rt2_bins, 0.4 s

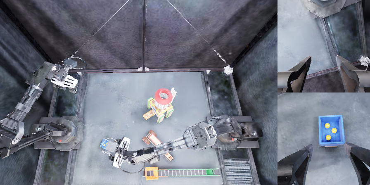R -94 186 55, 26 66 -70, 93 -37 0, 58. L 187 400 235, 0 0 -100, 34 94 0, 55. Camera -188 18 1056, 40 2 -92, 0 -100 -2

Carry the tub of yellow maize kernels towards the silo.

0 131 134 121 128 128 128 0 128 128 128 128 128 128 17
